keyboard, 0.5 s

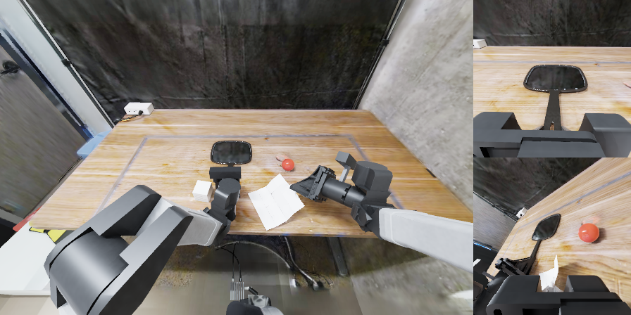R 180 459 296, -61 35 71, 70 67 26, 7. L -37 530 369, -1 26 97, 100 0 1, 28. Camera 539, -1 73 69, 100 1 0

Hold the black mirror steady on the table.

R> a7 r39 s3 k8 j18 x7 L> s1 x10
